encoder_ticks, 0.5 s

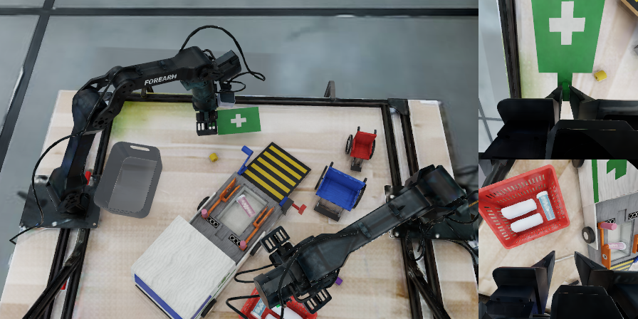R joints 31 115 94 -66 10 -8, -166 -102 119, 13 13 -98, 78 60 18, 32. L joints 39 126 104 -66 2 30, 251 110 80, -2 -3 -100, -99 -11 2, 9. Camera -309 -5 1013, 42 2 -91, 3 -100 -1
2406,3351,3112,1296,2162,1958,32,2489,3485,3229,1298,2067,2389,9

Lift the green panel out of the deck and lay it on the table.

2448,3569,3375,1257,2121,1767,32,2519,3495,3096,1432,2042,2577,0
